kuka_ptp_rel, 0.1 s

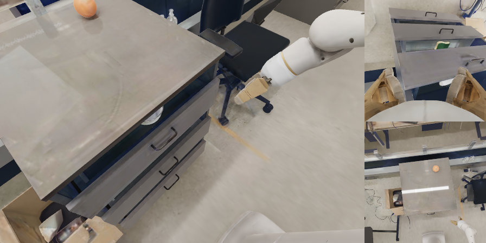R joints -41 14 34 103 30 44 -215, 396 -266 -85, 43 39 -81, -21 92 33, 105. Camera 246 174 402, 38 -38 -84, -71 -70 0

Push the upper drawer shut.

END
